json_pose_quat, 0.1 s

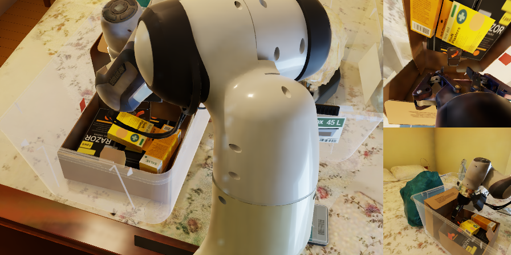R 499 424 153, 31 11 -95, -34 94 0, 73. Camera -208 9 936, 62 23 -75, 36 -93 0
{"arm": {"position": [0.499, 0.424, 0.153], "rotation": [0.162, -0.169, 0.972, 0.030], "gripper": 0.073}}

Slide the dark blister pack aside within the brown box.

{"arm": {"position": [0.500, 0.422, 0.152], "rotation": [0.160, -0.169, 0.972, 0.028], "gripper": 0.072}}
